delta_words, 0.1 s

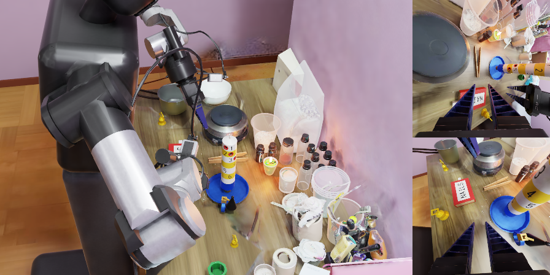R -41 1041 961, 12 69 71, 98 3 -20, 26. L -2 1000 1154, 45 76 -47, 15 -58 -80, 32. Camera 1110, 0 67 74, 100 0 0

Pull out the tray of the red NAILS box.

R left 2 down 3 away 10 tipaway 1 ccw 2 open 5 L left 5 down 1 away 6 ccw 6 tipleft 7 close 2
